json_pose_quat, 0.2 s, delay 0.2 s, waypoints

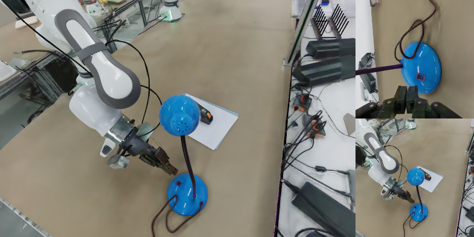R 665 -347 94, 71 -2 -70, -70 2 -71, 0. Camera 851 -542 648, -35 55 -75, 90 42 -12
{"arm": {"position": [0.665, -0.347, 0.094], "rotation": [0.269, -0.642, 0.663, -0.275], "gripper": 0.000}}

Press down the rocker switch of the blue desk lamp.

{"arm": {"position": [0.666, -0.351, 0.089], "rotation": [0.267, -0.642, 0.664, -0.275]}}
